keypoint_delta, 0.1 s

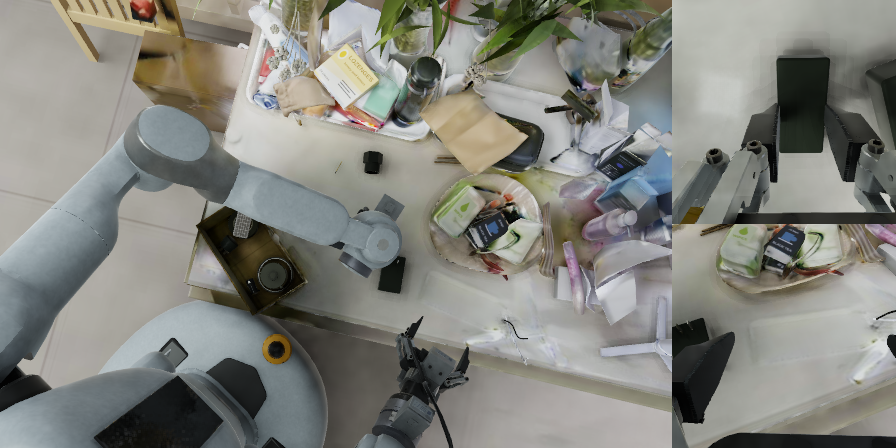R 198 1080 -67, 46 59 66, 83 -2 -56, 98. L 49 1204 91, 0 100 0, 85 0 -53, 30. Camera 1220, -1 99 13, 100 1 0

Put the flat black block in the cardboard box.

L485476499474499517526499485
